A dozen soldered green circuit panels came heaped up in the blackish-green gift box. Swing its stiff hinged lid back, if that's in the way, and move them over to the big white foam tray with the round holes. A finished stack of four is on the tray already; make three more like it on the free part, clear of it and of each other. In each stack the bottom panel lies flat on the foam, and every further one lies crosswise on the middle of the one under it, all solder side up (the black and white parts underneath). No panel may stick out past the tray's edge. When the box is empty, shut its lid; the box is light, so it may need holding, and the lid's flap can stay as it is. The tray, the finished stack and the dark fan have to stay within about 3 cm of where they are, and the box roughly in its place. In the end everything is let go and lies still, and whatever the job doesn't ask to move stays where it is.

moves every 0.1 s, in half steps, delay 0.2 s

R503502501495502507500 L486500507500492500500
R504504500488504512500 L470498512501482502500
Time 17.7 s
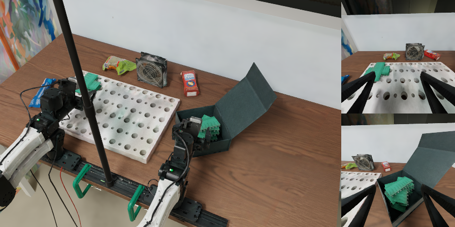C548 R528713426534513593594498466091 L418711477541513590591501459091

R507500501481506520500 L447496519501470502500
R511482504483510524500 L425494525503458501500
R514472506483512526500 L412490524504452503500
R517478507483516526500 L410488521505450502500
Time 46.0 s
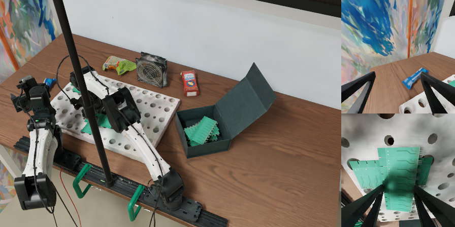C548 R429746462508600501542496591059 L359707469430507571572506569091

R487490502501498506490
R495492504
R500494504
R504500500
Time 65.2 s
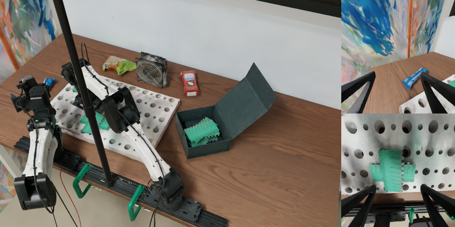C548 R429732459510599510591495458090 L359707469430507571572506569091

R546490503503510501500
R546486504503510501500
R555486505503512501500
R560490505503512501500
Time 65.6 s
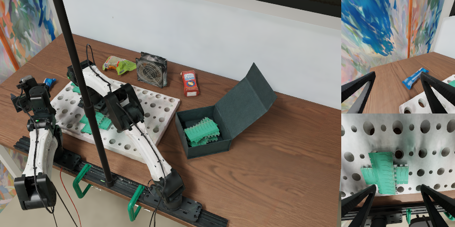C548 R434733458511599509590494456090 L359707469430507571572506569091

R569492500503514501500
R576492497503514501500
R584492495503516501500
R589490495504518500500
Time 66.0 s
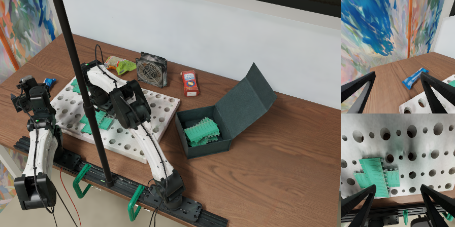C548 R442733457511599510587495452090 L359707469430507571572506569091

R593492495504518500500
R598494495502518499500
R576496497502514499500
R576498497502512499495
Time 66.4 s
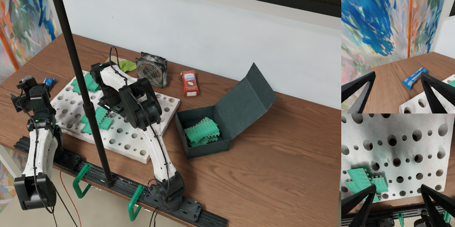C548 R455732456511599511583497444090 L359707469430507571572506569091

R581500492502512499495
R587498492502514499500
R590496494504516500500
R591496492504514500500
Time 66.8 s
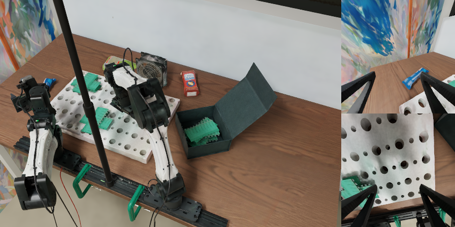C548 R467732454511599511578498438086 L359707469430507571572506569091

R597498489502514499500
R572500492502510499500
R569502491500510500500
R577502490500512500500
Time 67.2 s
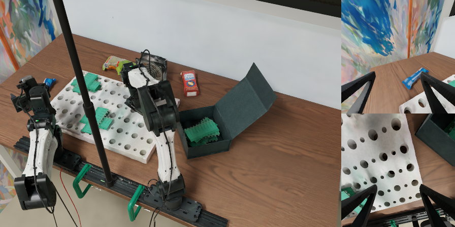C548 R480731453511599512573500431086 L359707469430507571572506569091

R593502486500514500500
R571500490502510499500
R568500490503508501500
R574502489501510502500
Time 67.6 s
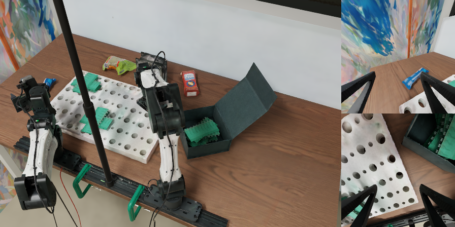C548 R492731452512599512567501426086 L359707469430507571572506569091

R592504485501514502500
R568502490500510500500
R565502487500508500495
R571504486501510502495
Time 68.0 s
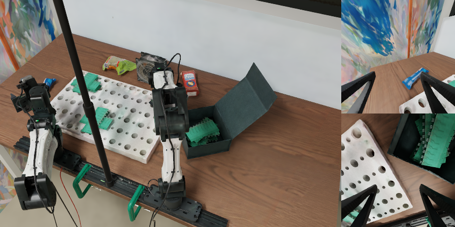C548 R504730451512598513562503421086 L359707469430507571572506569091

R590504484501514502500
R566502486501508502500
R565504487501508502500
R571504486502508504500
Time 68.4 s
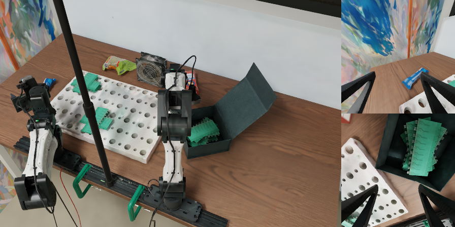C548 R515730449513598513556504417081 L359707469430507571572506569091

R587506483502512504500
R564504485501508502500
R553524486499506503500
R548540488501506502500
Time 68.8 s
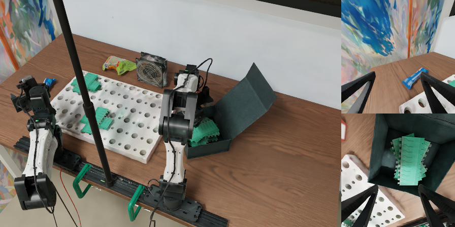C548 R527730448513598514550505414081 L359707469430507571572506569091

R552552484499508503500
R542552482495508504500
R525552483494504505500
R513554485491502504500
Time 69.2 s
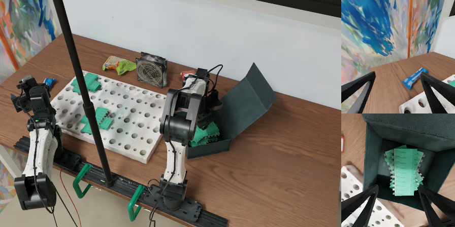C548 R535733447514597517546509412081 L359707469430507571572506569091

R506554486491500504500
R505548487491500504500
R505544487491500504500
R505542487493502503500
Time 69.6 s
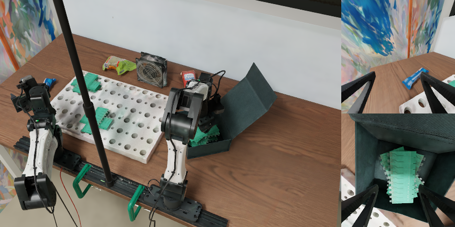C548 R537738447514597517546509412081 L359707469430507571572506569091

R507542488493502503500
R506542486491502504500
R506538486491502504500
R506532486494502505500
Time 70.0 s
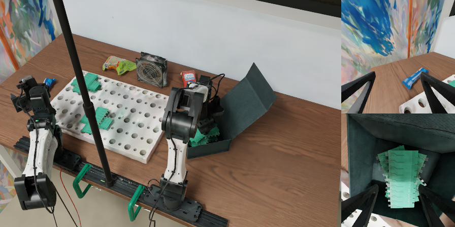C548 R537741447514597517546509412081 L359707469430507571572506569091

R505526487494502505500
R505524487493502503500
R505522487493502503500
R505522487493502503500
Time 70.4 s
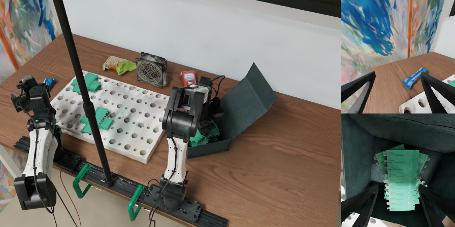C548 R537743447514598517546509412081 L359707469430507571572506569091

R504520489495502503500
R501512493
R501504497
hold
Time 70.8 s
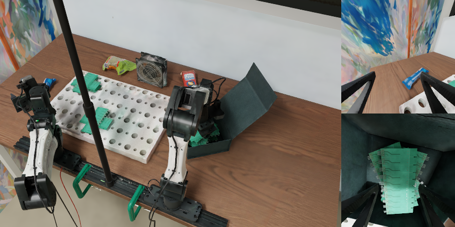C548 R538745445513598514545507411081 L359707469430507571572506569091

hold
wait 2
R500500500500500500467
R500500500500500500467
R500500500500500500485
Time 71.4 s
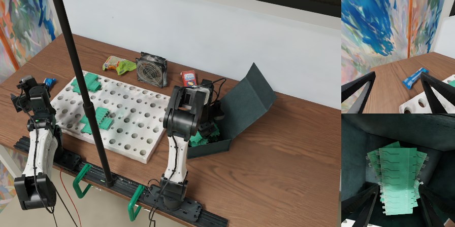C548 R538746445513598514545507411072 L359707469430507571572506569091

R500500500500500500490
R500500500500500500490
R500500500500500500490
R500470500
R500440500
R480404510502496499490
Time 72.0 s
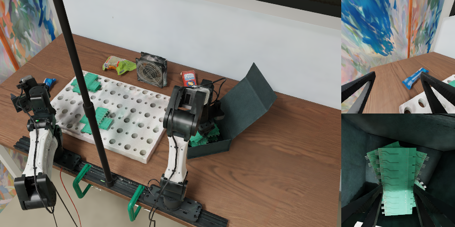C548 R538746445513598514545507411059 L359707469430507571572506569091

R465376528511494495490
R448390540514480493490
R430420540512466492490
R425454529505458493490
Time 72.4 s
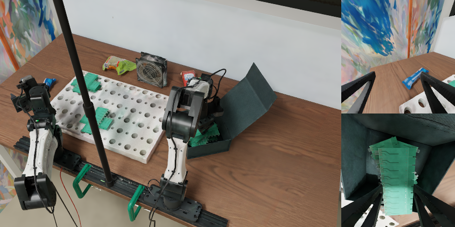C548 R534736443510599508548502412059 L359707469430507571572506569091

R424468523501452493490
R425470525503448492490
R424470526503448492490
R423474524503446492490
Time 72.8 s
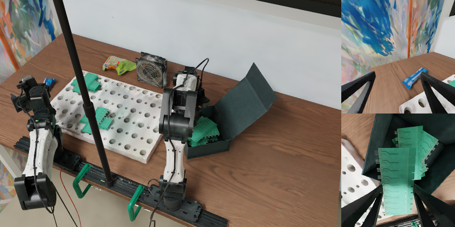C548 R521732446509599509566501424059 L359707469430507571572506569091

R424476523501446493490
R424480523500446491490
R424482521498446492490
R421484520498446492490
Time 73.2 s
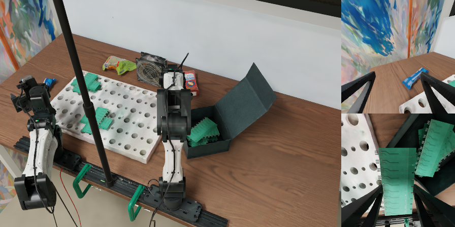C548 R508731448507599510584500446059 L359707469430507571572506569091

R424484521501446493490
R424484521501446493490
R422484517499446494490
R420484518499446494490
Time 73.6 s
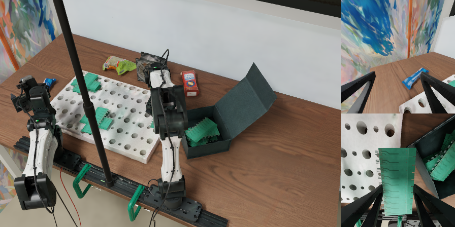C548 R495731450506599509596497471059 L359707469430507571572506569091

R417484517500446496490
R417484517502446495490
R417484516501446497490
R415486516501444497490
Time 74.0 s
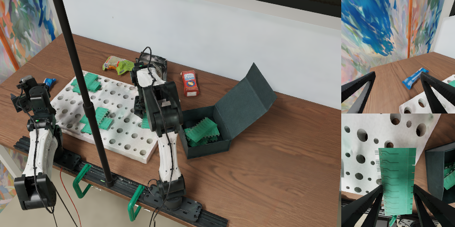C548 R483731451505600508600495499059 L359707469430507571572506569091

R415486516501444497490
R411486514501444497490
R410486512500444500490
R410486512500444500490
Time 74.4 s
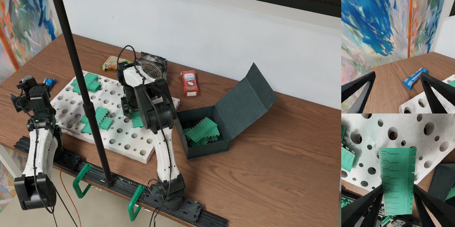C548 R470731453504600507596494526059 L359707469430507571572506569091

R409486510501444502490
R409486508501442502490
R408488507501442502490
R406488507499442503490
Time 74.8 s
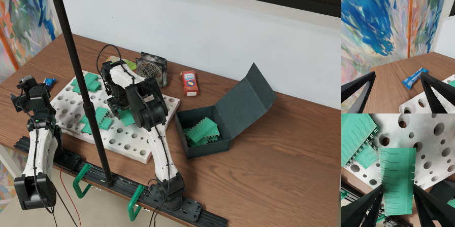C548 R458731455504600507585493552059 L359707469430507571572506569091

R408488507499442503490
R412488507499446503490
R415488503502448504490
R422494504502452504490
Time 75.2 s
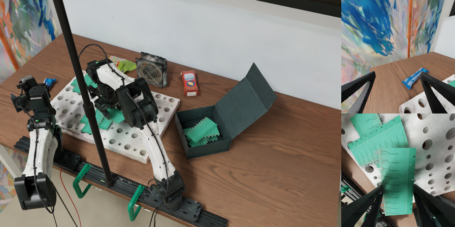C548 R445731457502600506568494573059 L359707469430507571572506569091

R426498502500454504490
R436512506499464503490
R444522507499472503490
R452524505499480503490
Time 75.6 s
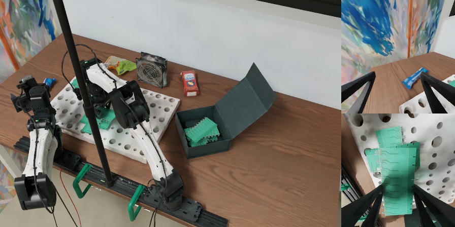C548 R434732459500600506549495587059 L359707469430507571572506569091

R464512499501486502490
R470506497502490504490
R472504498502492504490
R475508499502494504490
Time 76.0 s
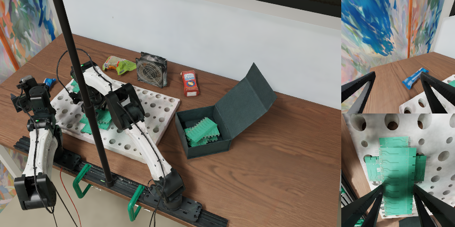C548 R430738461501600505542496591059 L359707469430507571572506569091

R474512501502496504490
R473510500
R475510499
R474508501502496504490
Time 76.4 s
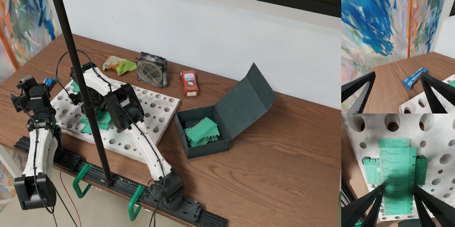C548 R429740461501600504541496591059 L359707469430507571572506569091

R474502501503496505490
R473496500503496505490
R477492498503496505490
R476492496502496504490
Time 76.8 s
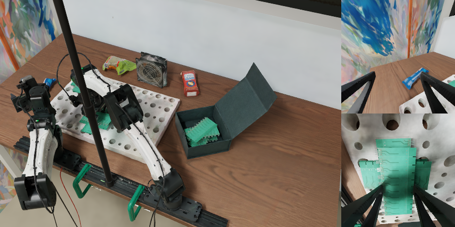C548 R429743462501600504541496591059 L359707469430507571572506569091

R478492495502496504490
R478492495502496504490
R483494493
R488496494
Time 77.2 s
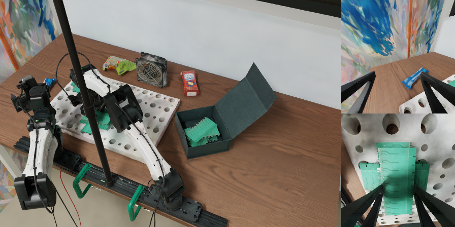C548 R428743462500600505540495591059 L359707469430507571572506569091

R496498497
hold
hold
hold
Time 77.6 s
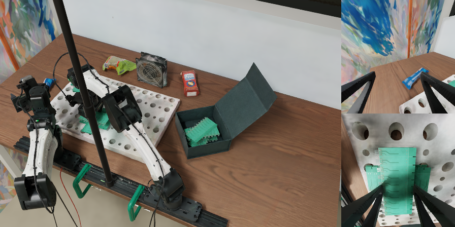C548 R425742462499600506539495592059 L359707469430507571572506569091

hold
R502500499500500500533
R503500501500500500533
R502500499500500500518
hold
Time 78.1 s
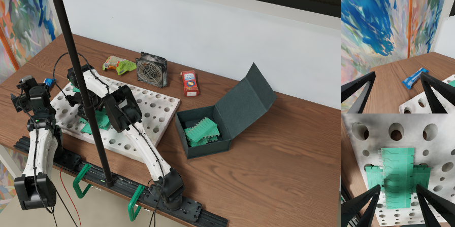C548 R425742462499600506539495592081 L359707469430507571572506569091

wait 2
R504488498
R504476498
R499462503
R494454510
